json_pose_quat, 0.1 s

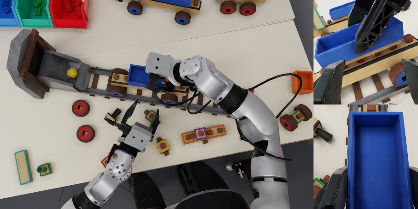R 379 36 127, 26 66 -70, 95 -32 4, 52. L 294 62 138, 84 -52 -13, -54 -80 -26, 54. Camera 138 62 822, 23 -4 -97, -17 -98 0
{"right": {"position": [0.379, 0.036, 0.127], "rotation": [0.208, -0.745, -0.545, -0.323], "gripper": 0.052}, "left": {"position": [0.294, 0.062, 0.138], "rotation": [0.095, 0.689, -0.301, 0.652], "gripper": 0.054}}

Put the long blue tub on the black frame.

{"right": {"position": [0.379, 0.035, 0.128], "rotation": [0.208, -0.744, -0.545, -0.325], "gripper": 0.011}, "left": {"rotation": [0.095, 0.690, -0.300, 0.652]}}
